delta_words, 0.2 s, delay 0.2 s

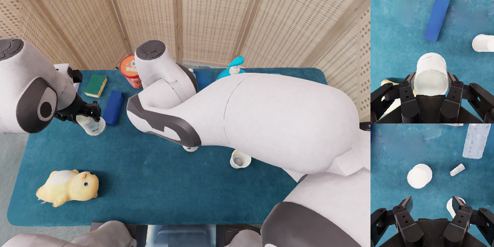R -83 685 320, -1 100 0, 99 1 14, 72. L -329 613 257, 0 100 0, 99 0 15, 56. Camera 849, 0 93 37, 100 0 0

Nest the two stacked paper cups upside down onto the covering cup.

R left 36 down 29 away 24 cw 2 tipright 1 open 1 L right 1 away 2 tipaway 0
